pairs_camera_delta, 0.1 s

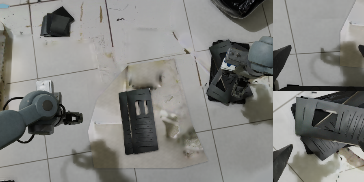R 346 -35 1274, -2 21 98, 30 -93 21, 101. L -238 105 1184, 0 21 98, 99 -11 2, 101. Camera 1331, 0 -21 -98

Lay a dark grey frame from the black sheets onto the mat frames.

R: position x=+4 y=-8 z=+13 rotation rx=+0.1 ry=-0.9 rz=-9.0 | L: position x=+0 y=+0 z=+0 grip=+1
